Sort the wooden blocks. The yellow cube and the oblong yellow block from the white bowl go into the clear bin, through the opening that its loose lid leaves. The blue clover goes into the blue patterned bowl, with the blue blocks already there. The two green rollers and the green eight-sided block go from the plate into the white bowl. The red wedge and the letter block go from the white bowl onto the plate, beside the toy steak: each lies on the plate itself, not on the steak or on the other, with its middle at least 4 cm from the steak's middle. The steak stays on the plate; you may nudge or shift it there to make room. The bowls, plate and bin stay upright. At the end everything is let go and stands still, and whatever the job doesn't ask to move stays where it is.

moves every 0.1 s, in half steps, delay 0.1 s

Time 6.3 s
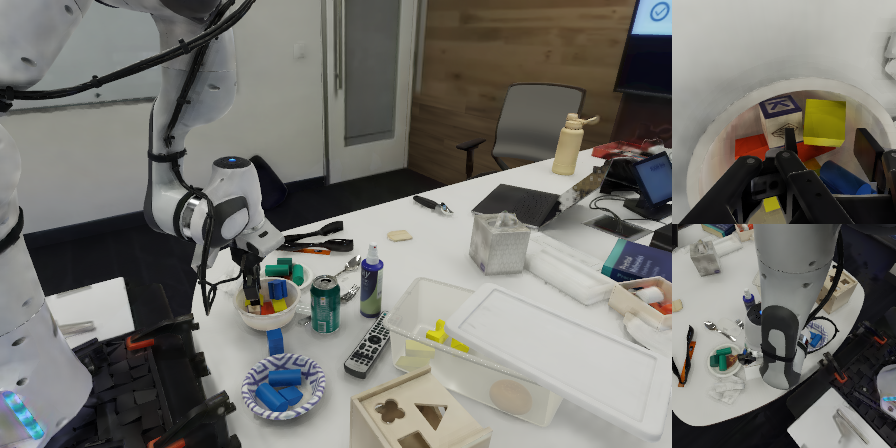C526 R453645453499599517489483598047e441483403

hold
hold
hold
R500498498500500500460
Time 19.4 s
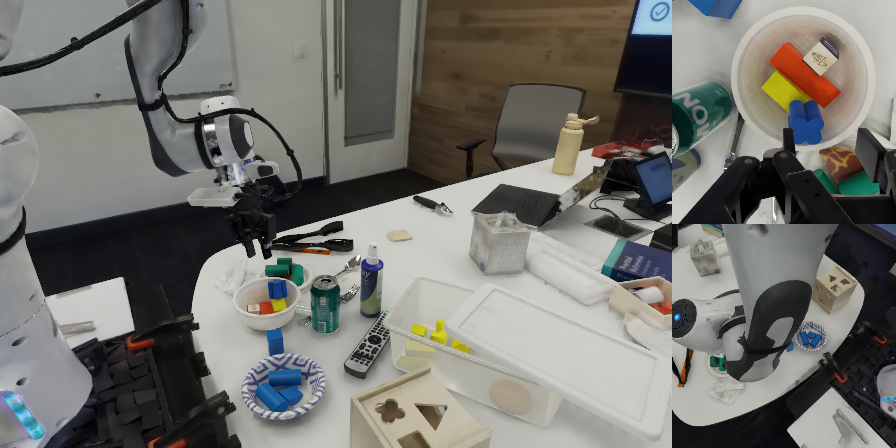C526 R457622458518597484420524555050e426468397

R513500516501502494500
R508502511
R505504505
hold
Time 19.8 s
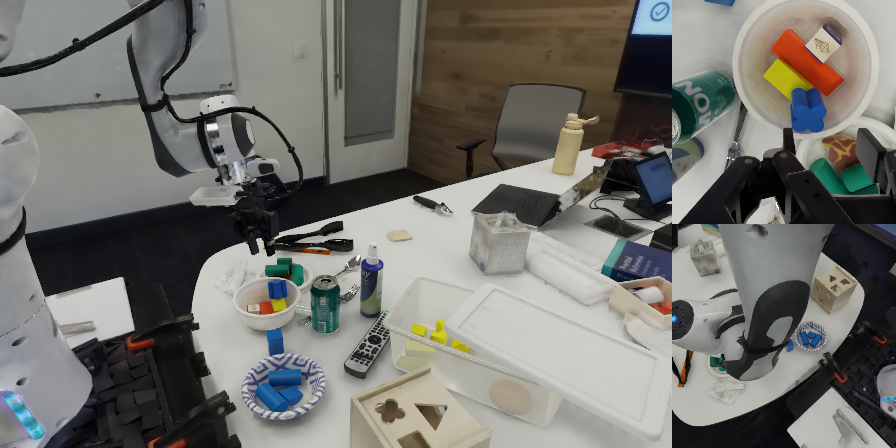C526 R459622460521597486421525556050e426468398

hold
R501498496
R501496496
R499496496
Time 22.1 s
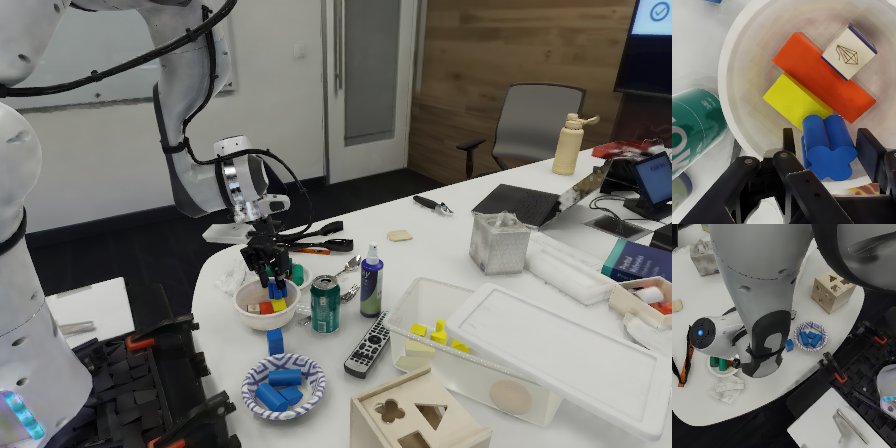C526 R464642456522596483423528557050e430482408

R497512505
R499512504
R499512504
R498512502
R498508500
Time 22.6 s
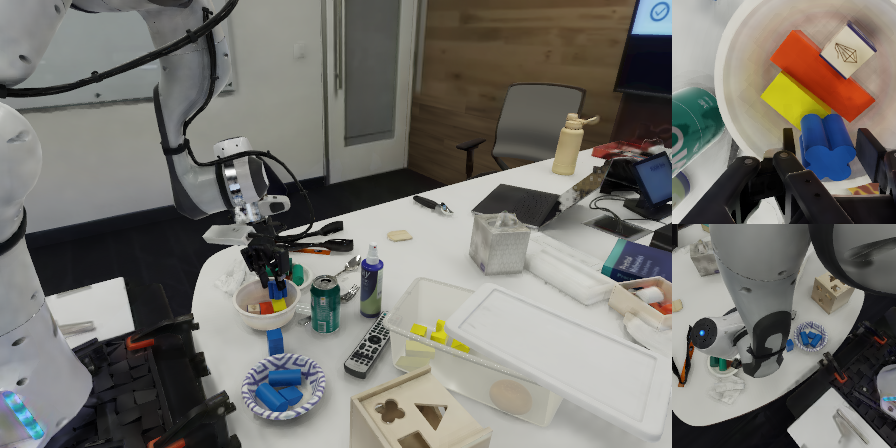C526 R464642457522596484423527557050e430483408

R498504500
hold
hold
hold
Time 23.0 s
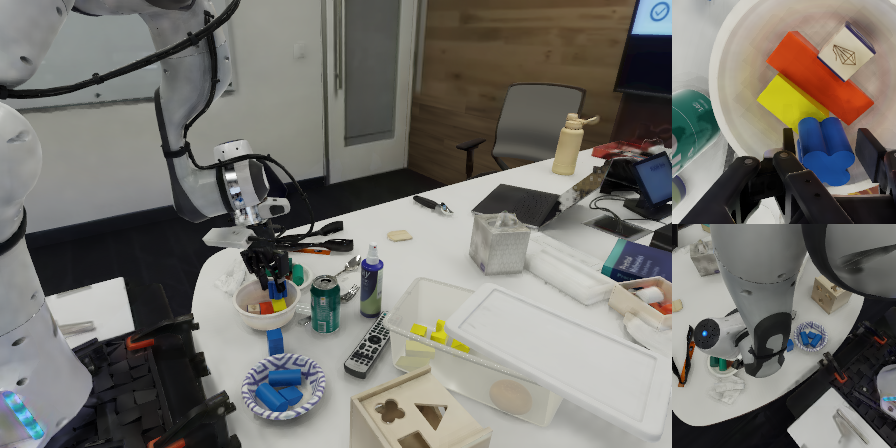C526 R464644457521597485422526558050e430484409

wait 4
R500498500500500500460
R500498500500500500460
R500498500500500500460
R500498500500500500463
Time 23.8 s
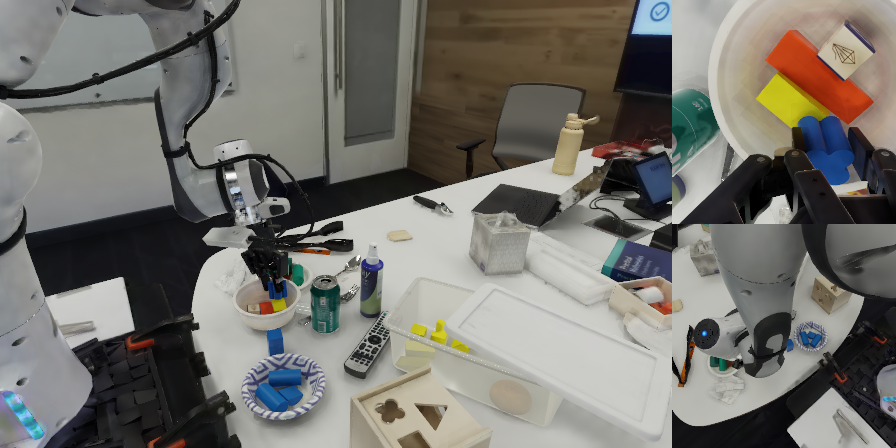C526 R464644457521597485422526558036e430484409

R500498500500500500465
R500498500500500500465
R500498500500500500465
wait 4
R496482499
R492468499
R482434503
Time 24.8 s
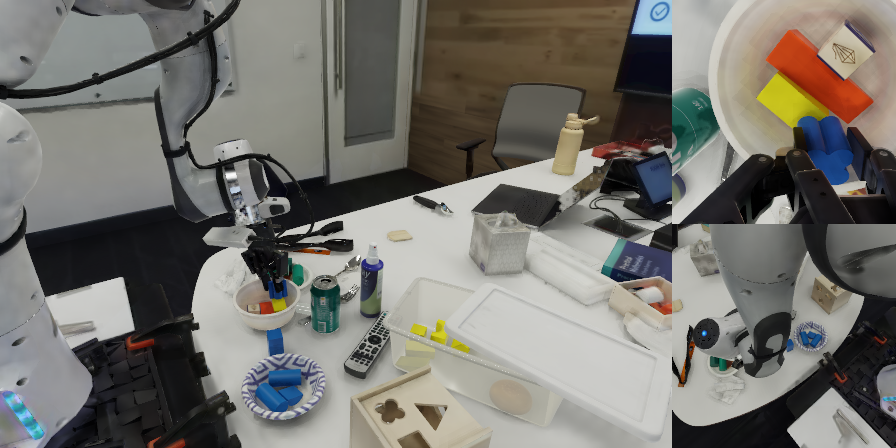C526 R464643457521597486422526558035e430483408

R474406503
R484390454499502504490
R496386405499504508490
R514416347503506516490
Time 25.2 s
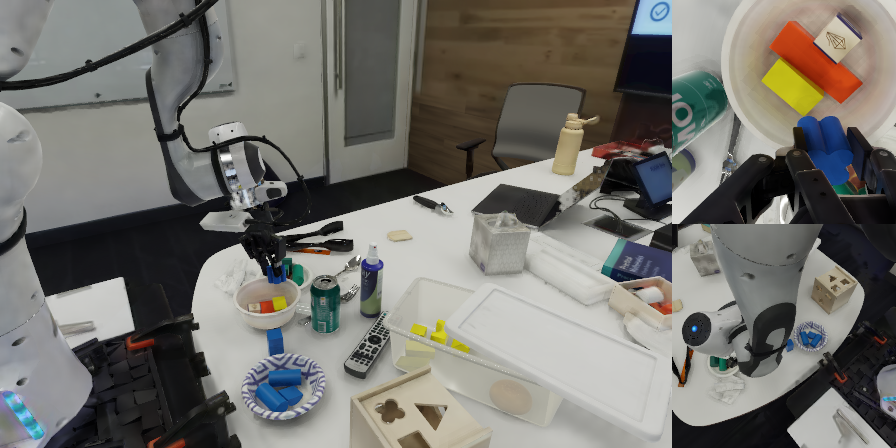C526 R463633459523597487423526558035e429476403

R532446310506506521490
R539472294513506526490
R541484292517504527490
R540488298519504525490
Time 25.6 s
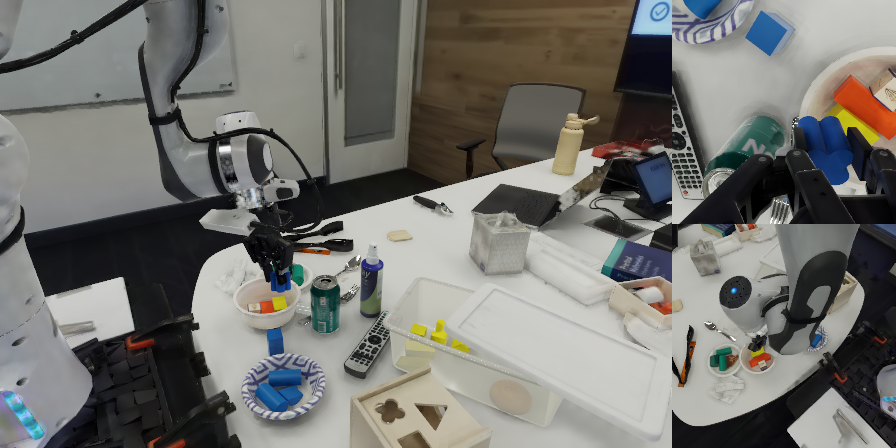C526 R470626435514598489423518562035e434465390

R537486307518504523490
R535490317518502519490
R537496327515502516490
R530508359512500510490
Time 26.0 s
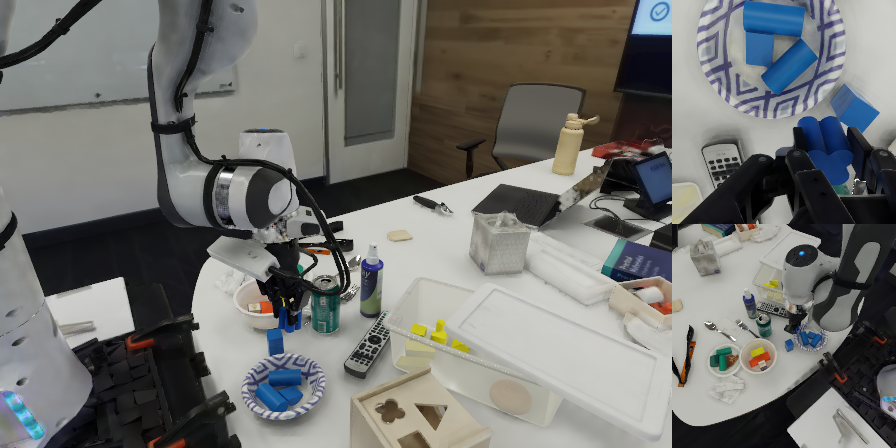C526 R478627404503600496424505565035e446462373

R523518390507498505490
R511524435504496501490
R506530464504494501490
R502526486504494501490
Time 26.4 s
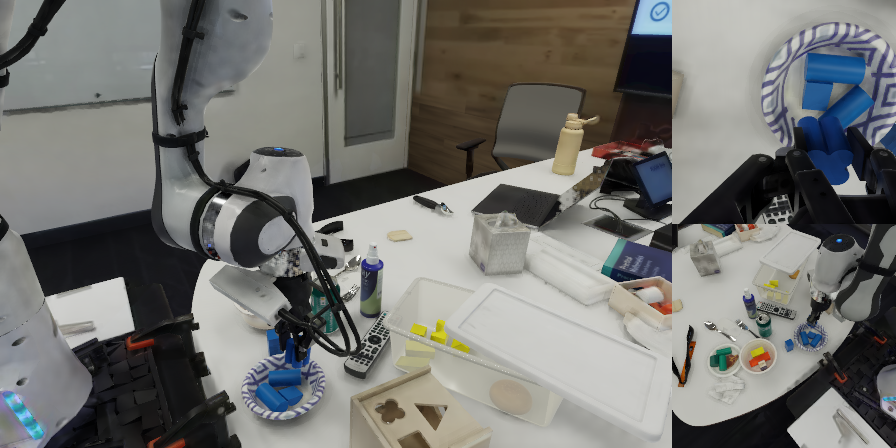C526 R482628387500600499425501567035e452462363

R501520494
R504514497
R508510499
R508508499
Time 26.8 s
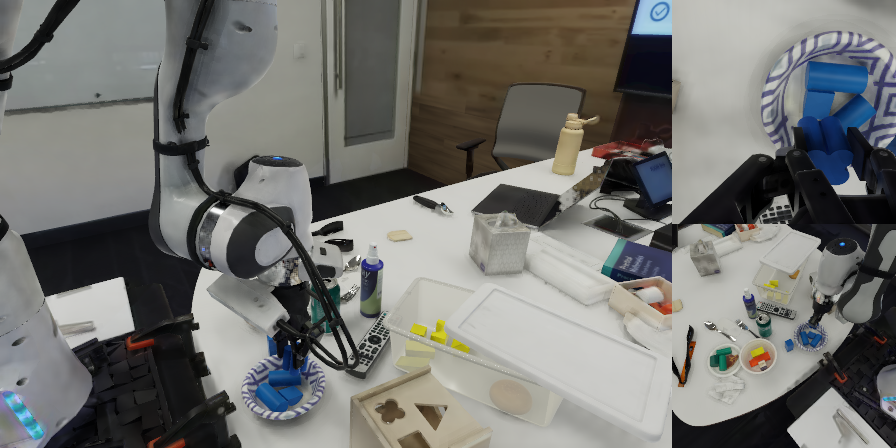C526 R481630385499600500425500566035e454464363

R510508498
R508506499
R506506499
R504504499
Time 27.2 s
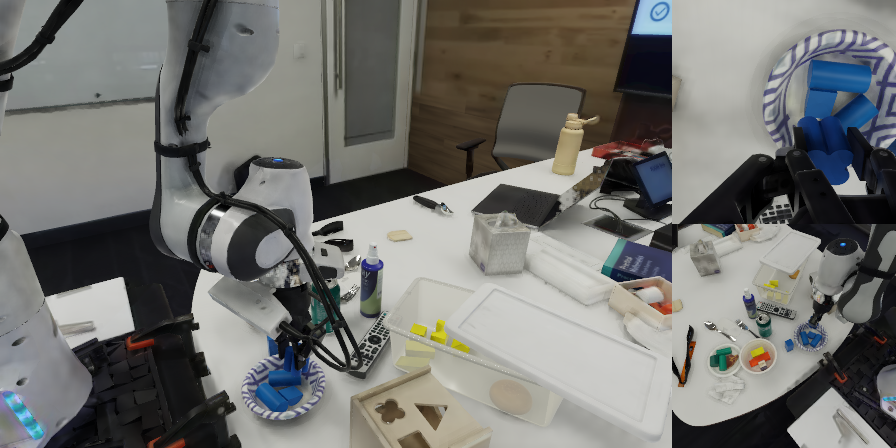C526 R482631385500600500424500565035e454464364

hold
hold
hold
hold
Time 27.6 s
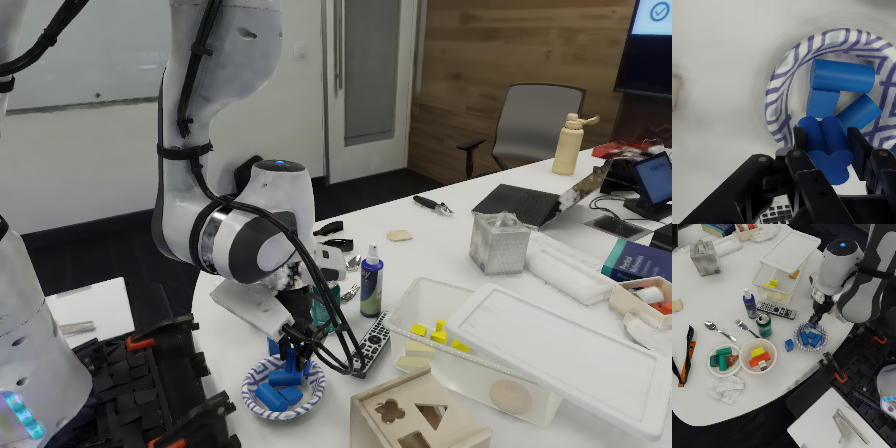C526 R482632385500600501424499564035e455465364

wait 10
R502520502498506500490
R505544505498510500490
R507562507498510500490
R509576506498510498490
R509572506498508498490
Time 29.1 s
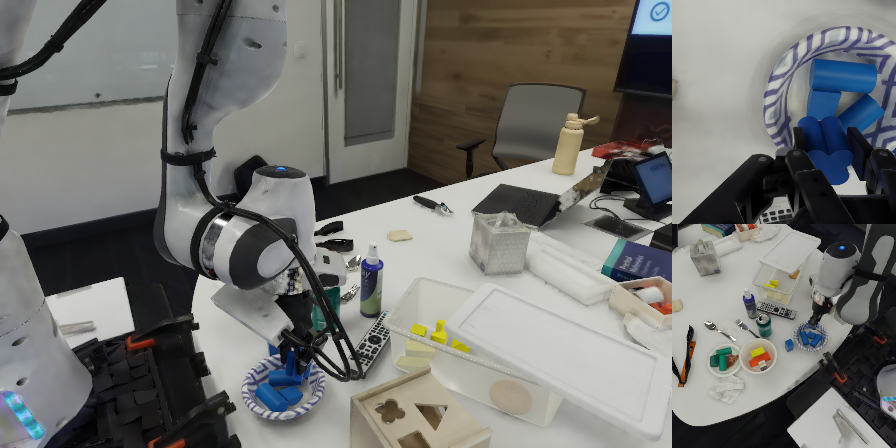C526 R482635386499600501425499566035e457468366

R509566505498506498490
R509552503
R510542498
R506528497
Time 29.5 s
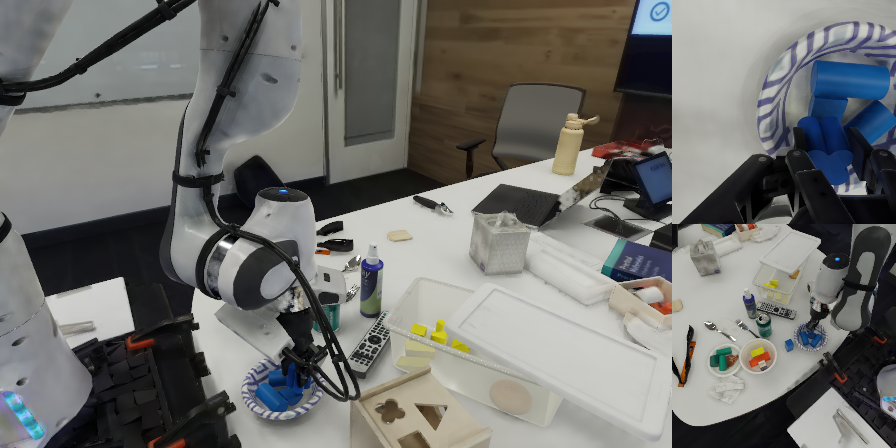C526 R482642386499600502426498567035e462475371

R503520495
R501514496
R504510497
R504508497
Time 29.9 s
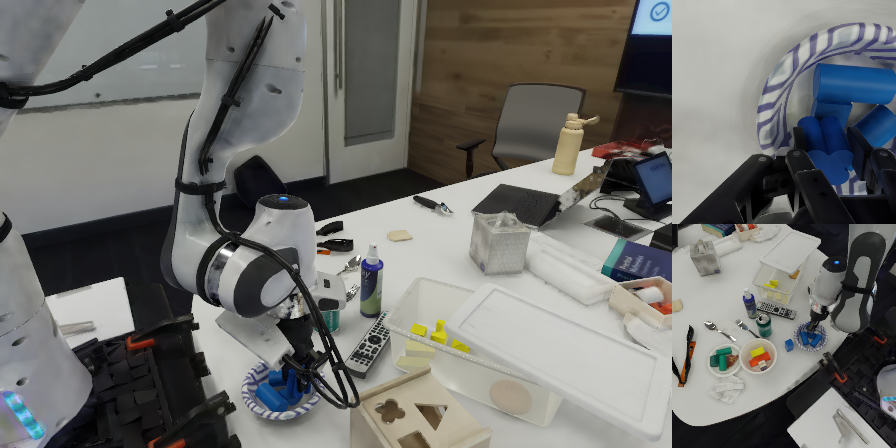C526 R482644386499600502426498567035e463477372

R504508497
R504508497
R504508497
R502506500
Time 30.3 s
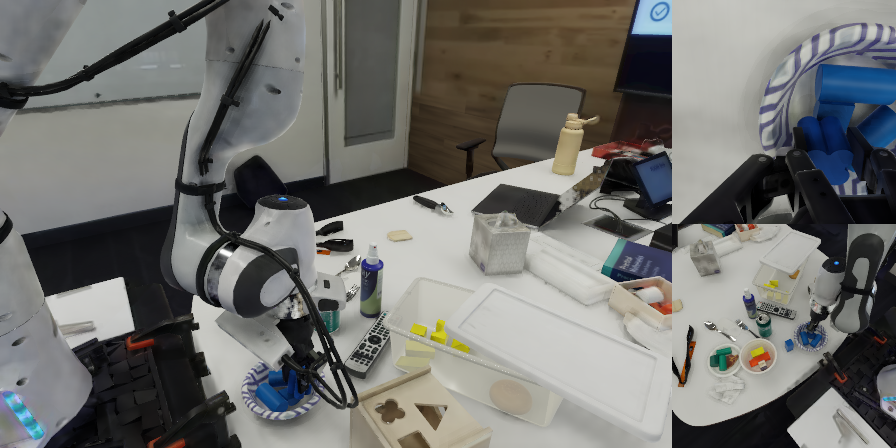C526 R482645386500600501426499568035e463477373

R502504500
hold
hold
hold
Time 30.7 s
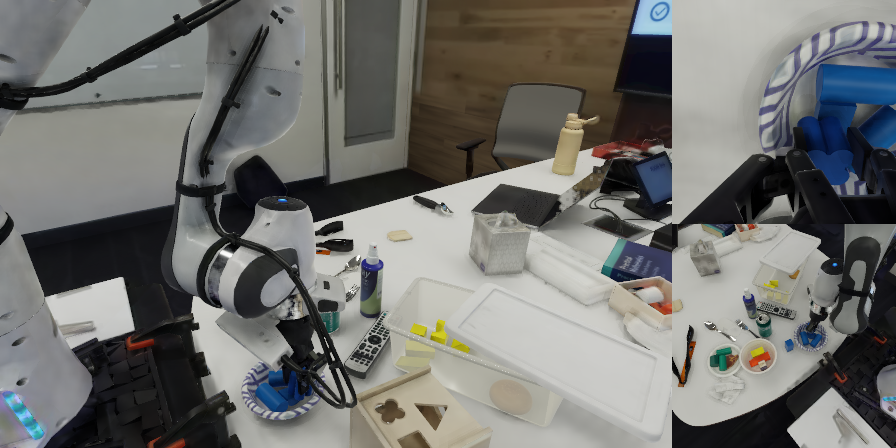C526 R483646386500600500427500568035e463478375

hold
hold
hold
R500498500500500500514
R500498500500500500513
